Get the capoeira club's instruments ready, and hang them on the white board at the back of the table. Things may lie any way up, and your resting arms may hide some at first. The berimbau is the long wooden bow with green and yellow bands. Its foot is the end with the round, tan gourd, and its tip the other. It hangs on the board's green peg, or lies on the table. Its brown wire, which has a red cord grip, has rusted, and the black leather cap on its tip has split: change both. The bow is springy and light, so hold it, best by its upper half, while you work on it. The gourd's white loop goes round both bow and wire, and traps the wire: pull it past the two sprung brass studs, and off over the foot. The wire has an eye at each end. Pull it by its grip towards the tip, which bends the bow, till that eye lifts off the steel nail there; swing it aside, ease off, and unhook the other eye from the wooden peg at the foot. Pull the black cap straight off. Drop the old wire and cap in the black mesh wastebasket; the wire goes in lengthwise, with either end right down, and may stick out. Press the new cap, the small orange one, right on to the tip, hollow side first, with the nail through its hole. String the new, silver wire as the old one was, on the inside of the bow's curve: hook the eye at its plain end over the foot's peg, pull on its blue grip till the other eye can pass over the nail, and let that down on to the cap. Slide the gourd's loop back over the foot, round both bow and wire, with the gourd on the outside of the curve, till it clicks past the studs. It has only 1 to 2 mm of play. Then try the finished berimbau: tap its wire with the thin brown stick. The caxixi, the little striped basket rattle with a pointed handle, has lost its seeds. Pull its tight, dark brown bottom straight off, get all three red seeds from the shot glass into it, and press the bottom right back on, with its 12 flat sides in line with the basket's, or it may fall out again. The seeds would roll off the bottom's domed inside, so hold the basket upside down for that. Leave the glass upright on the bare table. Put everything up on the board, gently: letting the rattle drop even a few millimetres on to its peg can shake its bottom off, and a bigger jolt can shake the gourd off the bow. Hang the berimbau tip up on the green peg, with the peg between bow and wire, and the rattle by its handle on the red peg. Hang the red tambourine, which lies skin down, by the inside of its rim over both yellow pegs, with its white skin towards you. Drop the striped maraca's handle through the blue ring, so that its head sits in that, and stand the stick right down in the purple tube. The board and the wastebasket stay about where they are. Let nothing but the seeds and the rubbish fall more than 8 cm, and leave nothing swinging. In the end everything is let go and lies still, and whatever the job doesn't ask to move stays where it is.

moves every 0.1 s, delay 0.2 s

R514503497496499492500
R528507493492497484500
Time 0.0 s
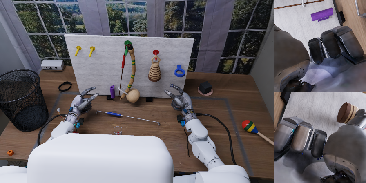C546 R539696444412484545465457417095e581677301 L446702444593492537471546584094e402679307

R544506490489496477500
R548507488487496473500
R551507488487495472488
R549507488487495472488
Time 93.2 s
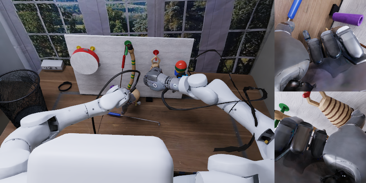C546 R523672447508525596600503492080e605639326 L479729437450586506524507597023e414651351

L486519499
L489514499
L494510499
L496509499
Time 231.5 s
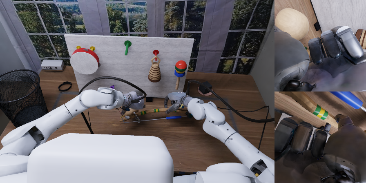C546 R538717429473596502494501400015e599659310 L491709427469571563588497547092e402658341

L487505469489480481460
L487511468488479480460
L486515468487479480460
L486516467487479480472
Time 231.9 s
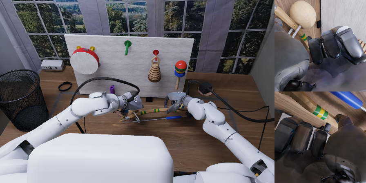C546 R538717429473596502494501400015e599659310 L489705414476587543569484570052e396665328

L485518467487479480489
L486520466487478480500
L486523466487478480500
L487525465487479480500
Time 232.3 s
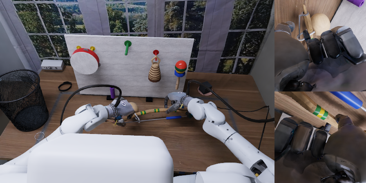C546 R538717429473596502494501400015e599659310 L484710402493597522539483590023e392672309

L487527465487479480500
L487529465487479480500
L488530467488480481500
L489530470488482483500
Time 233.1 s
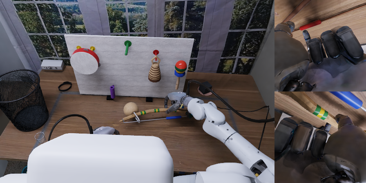C546 R538717429473596502494501400015e599659310 L476727382537593500487505599023e395678272

L498501500
hold
hold
hold
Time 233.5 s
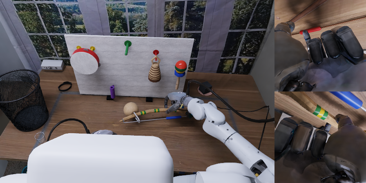C546 R538717429473596502494501400015e599659310 L475729381538593499485507599023e396678270

hold
L503508499
L506516499500499500500
L509520499
L510518500
L507512501
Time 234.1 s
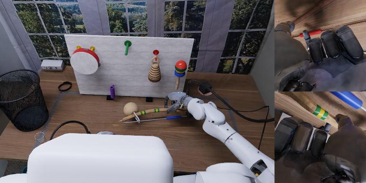C546 R538717429473596502494501400015e599659310 L477734380538593499485507599023e397678269

L504508500
L503505501
L502506501
L501505500
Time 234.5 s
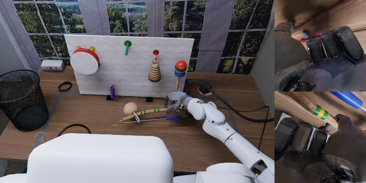C546 R538717429473596502494501400015e599659310 L479737380538592500485506599023e399680270

L500505498
L500504498
L500504498
L500504498
L500504498
L500504498
L500504498
L500504498
L500504498
L500504498
L500504498
L500504498
L500504498
L500504498
L500505497499500501492
L501505496499500501492
L501505496499500500485
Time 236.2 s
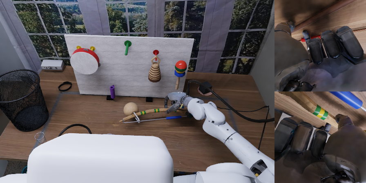C546 R538717429473596502494501400015e599659310 L479737381538593501485505599017e399680270

L500505496498500500488
L500505497
L500504497
L500504497
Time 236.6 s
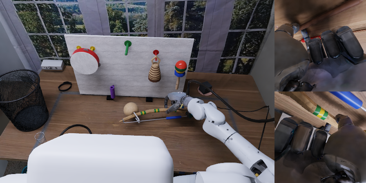C546 R538717429473596502494501400015e599659310 L479738381538593501485506599006e399680270

L500504496
L500504496
L500504497
L500504497
L500504496
L500504496
L500504497
L500504497
L500504497
L500504496
L500497496
L500490497
L500485499
L499482502
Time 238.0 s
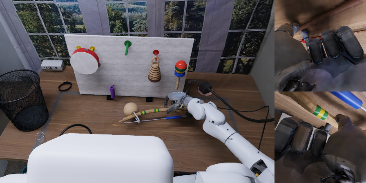C546 R538717429473596502494501400015e599659310 L479737379537593498485508599006e399680270

L499488501
L499495501
hold
hold
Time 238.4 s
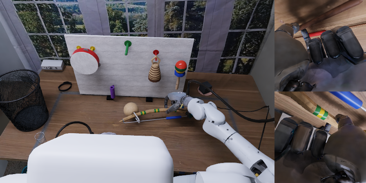C546 R538717429473596502494501400015e599659310 L479733380538593499485508599006e398679270

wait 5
L509486503503503499497
L518474506505507498497
L530461511508511496497
L537455515510514496497
L542456517511516495497
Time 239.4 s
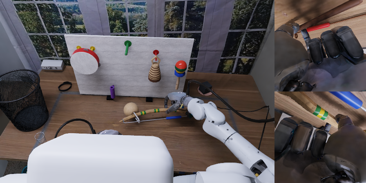C546 R538717429473596502494501400015e599659310 L485725381540592501493502600006e398680274

L545458519512517495497
L548466520513518495497
L551469522514519494497
L554478522514520494497
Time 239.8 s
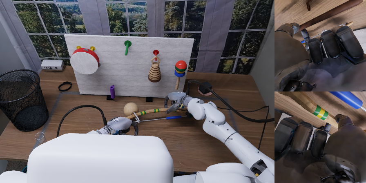C546 R538717429473596502494501400015e599659310 L503709387547588505516486598006e399681289

L555485524515521494497
L552496522513520494497
L547505520512518495497
L535510515509513497497
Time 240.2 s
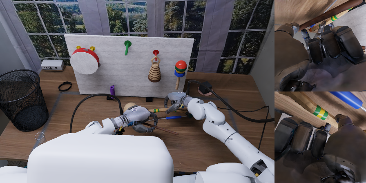C546 R538717429473596502494501400015e599659310 L525703394558581507540465584006e407681309

L526510511505509498497
L514505506502505499498
L505501503
L501498501
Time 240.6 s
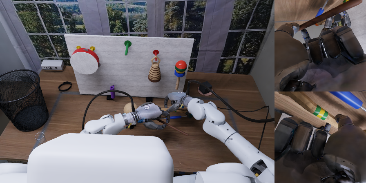C546 R538717429473596502494501400015e599659310 L535707398561579505550456575006e415678322

hold
L502499499
L502499499
L501499499
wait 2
L501499499
L501499499
L501499500
L501508499
L501517499
L502523498
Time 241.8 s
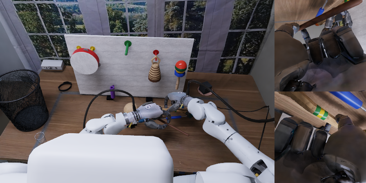C546 R538717429473596502494501400015e599659310 L535707399562578506550455574006e416678324

L502523497
L501513498
L501505499
L500490501
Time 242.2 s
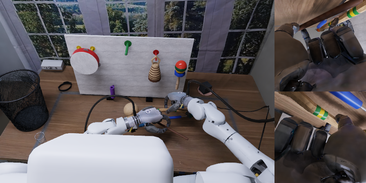C546 R538718429473596502494501400015e599659310 L536715398562578505550456574006e417678324

L499479502
L500493502
L500516501
L499520498
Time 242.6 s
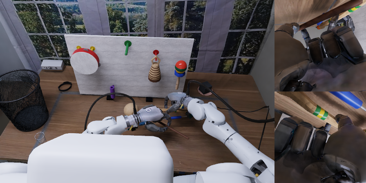C546 R538718429473596502494501400015e599659310 L536710399562578506550455574006e417678324

L501507498
L501490501
L500480502
L499471503
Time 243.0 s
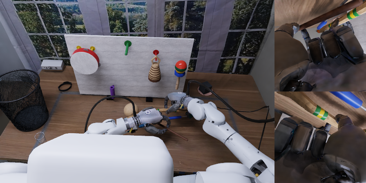C546 R538718429473596502494501400015e599659310 L536714398561579505551457574006e417678324

L497469504
L498481502
L499493502
hold
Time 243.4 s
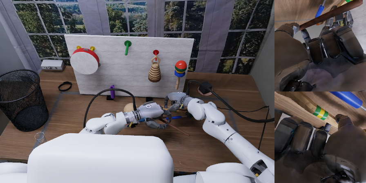C546 R538718429473596502494501400015e599659310 L536703399562578505550455574006e415677324

hold
L487492508504498507498
L475484515507497514498
L463471523512496519498
L457467528515495523498
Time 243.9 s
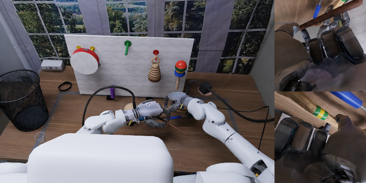C546 R538718429473596502494501400015e599659310 L531702401553584509553458574006e412675325

L455466531515495524498
L455467530515496525498
L455470530516496525498
L455471530516495525498
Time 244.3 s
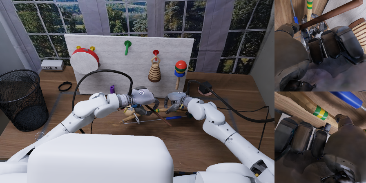C546 R538718429473596502494501400015e599659310 L513692412520594529563465570006e403668330

L455475529515495525498
L457477528515496525498
L457480528514496525498
L457482528514496525498
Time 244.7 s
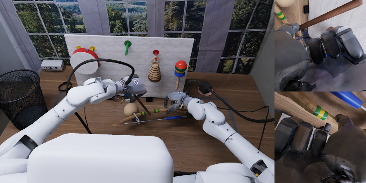C546 R538718429473596502494501400015e599659310 L494684424484585549569474568006e398659337

L456485528514496525498
L456487527514496526498
L460491524513496524498
L465495522511497521498
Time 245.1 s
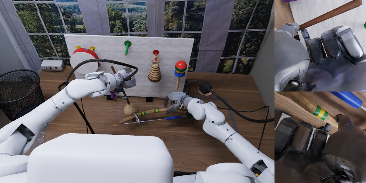C546 R538718429473596502494501400015e599659310 L475678436452562563571486569006e397652342

L474499516508498516498
L480500512506498512498
L490501505503499506498
L496501501
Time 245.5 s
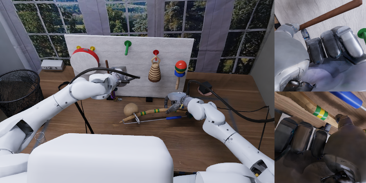C546 R538718429473596502494501400015e599659310 L464676444438539568571493570006e396649344

hold
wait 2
L500499512
L500499522
L500498531
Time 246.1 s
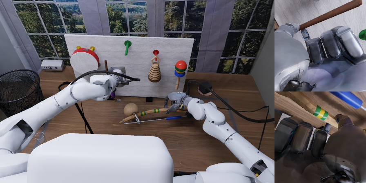C546 R538718429473596502494501400015e599659310 L463677445437538568571494570006e397648345

L500498535
L500499536
L500499534
L501504520
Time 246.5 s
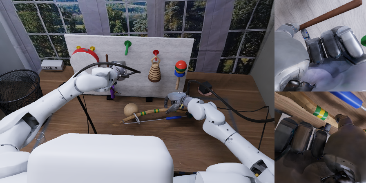C546 R538718429473596502494501400015e599659310 L463677459437538568571494570006e401646349

L501508508
L502511502
L501511500
L501511499
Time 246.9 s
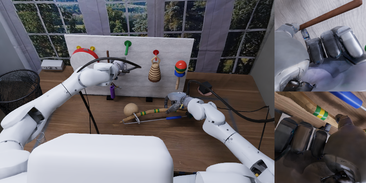C546 R538718429473596502494501400015e599659310 L463679464437538568571494570006e405645352

L501511499
L501511499
L501510499
L502507500
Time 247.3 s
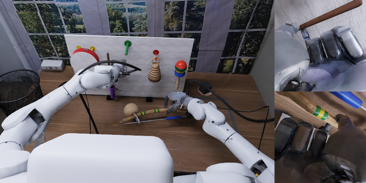C546 R538718429473596502494501400015e599659310 L463682464437538568571494570006e405646351

L501505499
L500505499
L500505499
L500504499
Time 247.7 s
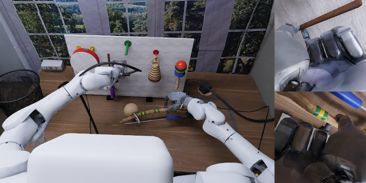C546 R538718429473596502494501400015e599659310 L464683464437538568571494570006e405646351

L500504498
L500504499
L500504499
L500504499
L500504499
L500504499
L500502499
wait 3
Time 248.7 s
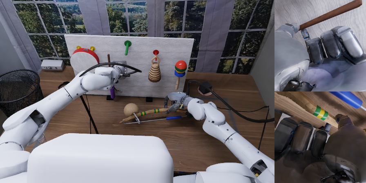C546 R538718429473596502494501400015e599659310 L464684464437538568571494570006e405646351

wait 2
L500509500
L500518499
L500527498
L501531498
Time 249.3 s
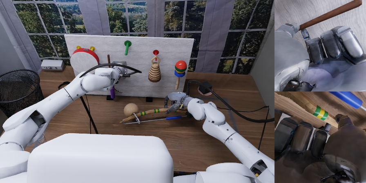C546 R538718429473596502494501400015e599659310 L464686464437538568571494570006e406648350

L501527498
L501523498
L501516500
L501513500
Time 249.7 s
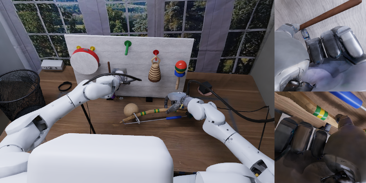C546 R538718429473596502494501400015e599659310 L464696464437538568571494570005e406651349

L501506500499500499529
L501502499499500499529
L501500500500500500516
hold
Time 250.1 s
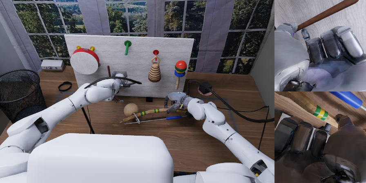C546 R538718429473596502494501400015e599659310 L464700464437539567571494570027e407652348

hold
hold
hold
hold
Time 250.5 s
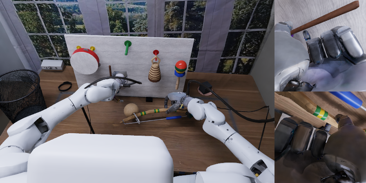C546 R538718429473596502494501400015e599659310 L464700464437539567571494570029e407652348

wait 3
L509495492
L517490483
L523488467497499493500
L521487455495497487500
L511489444492495479500
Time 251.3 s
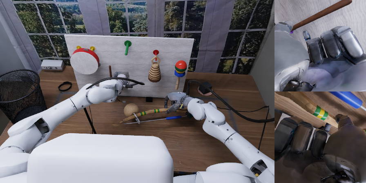C546 R538718429473596502494501400015e599659310 L469697457437542565570494571029e405654346

L505493437489493474500
L498494435488491472500
L499495434487491472500
L501499436487492472500
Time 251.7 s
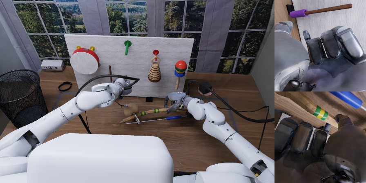C546 R538717429473596502494501400015e599659310 L473694432451571551559484579029e397660334

L504503438488492473500
L511514442488491473512
L518523445487491473512
R500487500501499499490 L526536449486492473506
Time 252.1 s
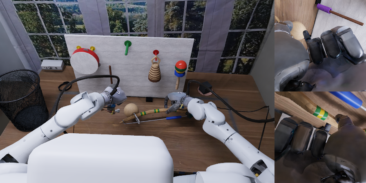C546 R538717429473596502494501400015e600659310 L475694408479592532541478589035e389666316

R499474500 L531543453486492473500
R492463503506494494490 L535548453485492473500
R484460504511488488490 L535551454485492473500
R477460502513484485490 L532548458486492475500
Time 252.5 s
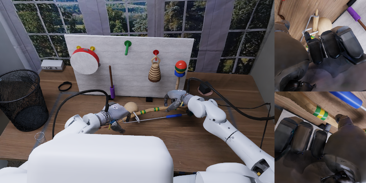C546 R537709429476597504498504400015e601657311 L488708390515598514523483596040e390674295

R474463500514483484490 L529545461486493478500
R473465500515483483490 L522534470490495483500
R473466500514482483490 L516525477493496488500
R472467500514482483490 L508513488496498494500
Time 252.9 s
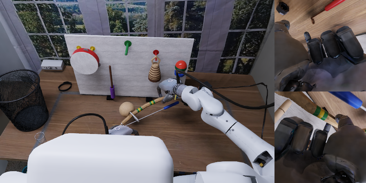C546 R528694431497598521524521405015e602651316 L500724376544590501510494599040e396679280

R473468502515483483490 L503505495
R471469502515483483490
R470470501514483483490
R470470502514483483490
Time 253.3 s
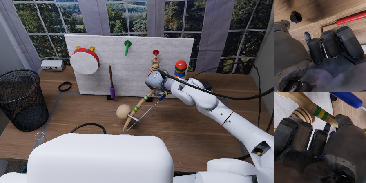C546 R517681431513590542553529420015e601647323 L502727373549587498509497600040e398680276

R470471503515483483490
R470473505515483483490
R469475506514483483490
R470476508514484483490
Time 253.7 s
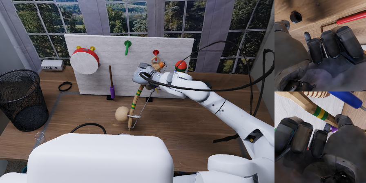C546 R504670432521575563578527443015e597643333 L502727373549587498509497600040e398680276

R472478509515484483490
R472482510515483483490
R472485511514483483490
R476489512513485484490
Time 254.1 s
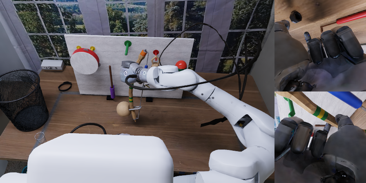C546 R492661435519554582594514469015e591637343 L502727373549587498508497600040e398680276

R479493513513487486490
R485497511510490489490
R489499508507492491490
R495499505504496495490
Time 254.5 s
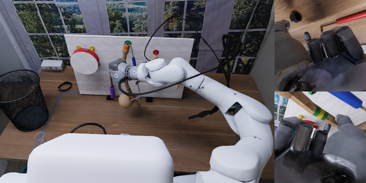C546 R483658440510536593599498490015e586632350 L502727373549587498508497600040e398680276

R500500503
R501501502
R501501502
R502500502
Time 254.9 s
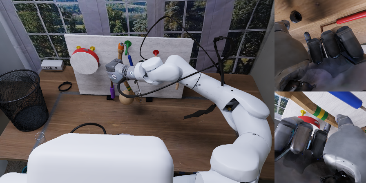C546 R481657440508533594600494494015e584630351 L502727373549587498508497600040e398680276

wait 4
R501501507
R500502512500502500490
R501501519
R500500523
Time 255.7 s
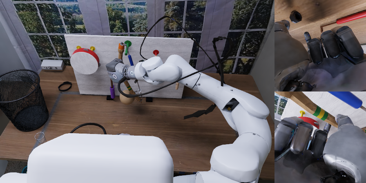C546 R482658443509533594600494492015e583630352 L502727373549587498508497600040e398680276

R503500528
R502500529
R502503525
R502506521
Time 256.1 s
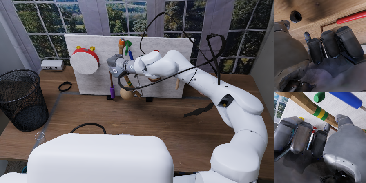C546 R482658453509532594600494492015e580628355 L502727373549587498508497600040e398680276

R501514512
R500519505
R498522500
R497523498
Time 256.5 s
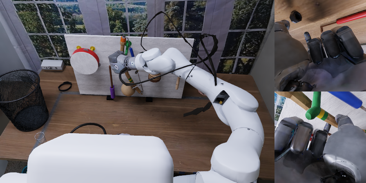C546 R483661459510532594599494491015e577628356 L502727373549587498508497600040e398680276

R499518499
R499513499
R500508500
R499507499
